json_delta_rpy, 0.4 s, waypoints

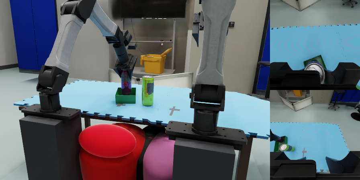R 336 -247 314, 73 1 -69, 2 -100 1, 73. L 493 163 127, 61 -3 -79, -6 -100 0, 55. Camera -533 -229 346, 92 30 -26, 31 -95 0

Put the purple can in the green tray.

{"right": {"position": {"x": -0.1, "y": 0.0, "z": -0.3}, "rotation": {"roll": 0.0, "pitch": 0.1, "yaw": 0.0}}, "left": {"position": {"x": -3.8, "y": -0.4, "z": -15.4}, "rotation": {"roll": 0.1, "pitch": 0.6, "yaw": -0.5}, "grip": 0.19}}
